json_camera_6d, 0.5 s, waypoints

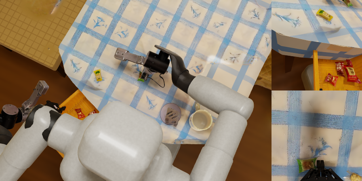R 39 -83 1426, -14 5 99, 37 -92 10, 1. L -317 75 1464, 65 -10 75, 62 64 -45, 4. Camera 1400, 0 -17 -98
{"right": {"position": [0.039, -0.083, 1.426], "rotation": [-0.917, -0.384, -0.106, 0.375, -0.922, 0.098], "gripper": 0.001}, "left": {"position": [-0.317, 0.075, 1.464], "rotation": [0.433, -0.764, -0.479, 0.625, 0.637, -0.452], "gripper": 0.004}}

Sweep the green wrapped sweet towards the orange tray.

{"right": {"position": [0.006, -0.016, 1.415], "rotation": [-0.742, -0.669, -0.049, 0.655, -0.739, 0.156], "gripper": 0.001}, "left": {"position": [-0.317, 0.075, 1.464], "rotation": [0.432, -0.764, -0.479, 0.625, 0.636, -0.452], "gripper": 0.000}}
